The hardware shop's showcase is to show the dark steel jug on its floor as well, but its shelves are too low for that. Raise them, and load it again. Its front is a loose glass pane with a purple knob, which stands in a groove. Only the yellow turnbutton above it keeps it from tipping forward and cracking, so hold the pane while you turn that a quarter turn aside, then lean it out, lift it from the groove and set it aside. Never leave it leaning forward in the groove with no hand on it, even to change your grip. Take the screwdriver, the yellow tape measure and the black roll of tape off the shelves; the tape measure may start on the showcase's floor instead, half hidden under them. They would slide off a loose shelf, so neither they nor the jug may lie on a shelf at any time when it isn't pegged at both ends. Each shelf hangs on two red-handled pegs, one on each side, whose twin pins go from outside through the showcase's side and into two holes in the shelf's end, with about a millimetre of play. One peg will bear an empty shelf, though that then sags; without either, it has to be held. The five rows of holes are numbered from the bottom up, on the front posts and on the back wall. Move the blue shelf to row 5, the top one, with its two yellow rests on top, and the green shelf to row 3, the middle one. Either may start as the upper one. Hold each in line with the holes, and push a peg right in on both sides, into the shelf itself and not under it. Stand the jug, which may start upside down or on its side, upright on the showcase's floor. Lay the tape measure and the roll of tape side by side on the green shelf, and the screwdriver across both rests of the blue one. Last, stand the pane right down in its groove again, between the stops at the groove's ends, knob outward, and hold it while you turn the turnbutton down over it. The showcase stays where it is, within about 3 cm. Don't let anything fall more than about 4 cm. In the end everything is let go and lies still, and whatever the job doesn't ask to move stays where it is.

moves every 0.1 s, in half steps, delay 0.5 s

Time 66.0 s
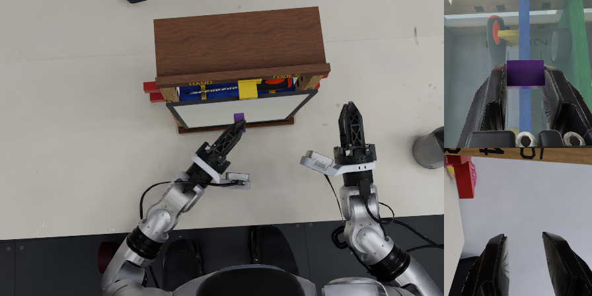C580 R555664301492489599492401488031e579670217 L507676294564491576500599512026e450688223

R510506499 L501478456
R504502498 L491476447498498498490
R504500498 L483476449496500496490
R504502498 L444474462489496489490
R504500498 L409468476481494481490
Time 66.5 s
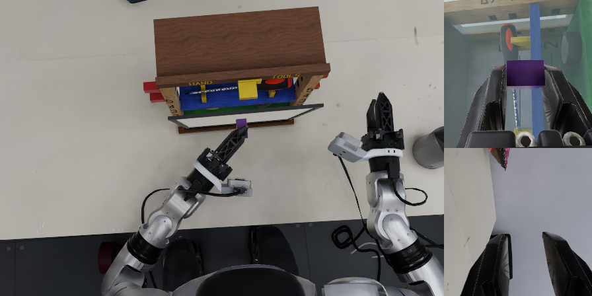C580 R566670305500505600497400505031e582666218 L507673291565487575500598517026e450688221

L393466483478492475490
L395460485478492471490
L395462483478490469490
L393464483478488469490
L389470481476484466490
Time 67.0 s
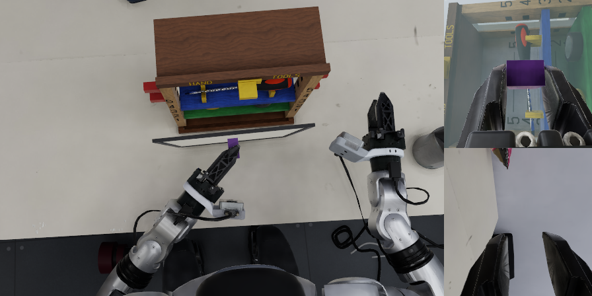C580 R567671305500506600497400506031e582666218 L498668281562489578503599511026e444684210

L387474479474482466490
L383488482472474464490
L385496483472470462490e519472449
L386508493470464460490
L388518501470460460490
